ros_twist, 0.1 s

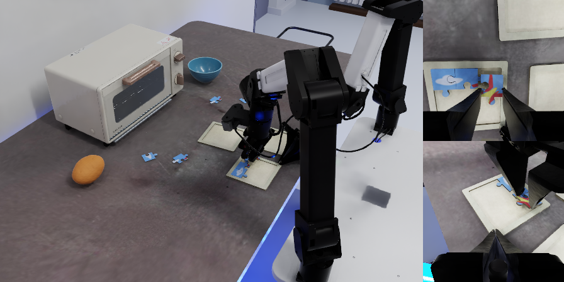R 193 16 15, 42 70 -58, 85 -52 -1, 0. L 262 43 28, 11 -11 -99, 4 -99 11, 28. Camera -95 876 758, 40 -69 -61, -86 -51 0

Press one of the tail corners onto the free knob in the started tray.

right_twist: {linear: {x: 0.000, y: 0.000, z: 0.000}, angular: {x: 0.00, y: 0.00, z: 0.00}}
right_gripper: {position: 0.000}
left_twist: {linear: {x: 0.001, y: 0.004, z: 0.000}, angular: {x: 0.01, y: 0.10, z: 0.00}}
left_gripper: {position: 0.018}
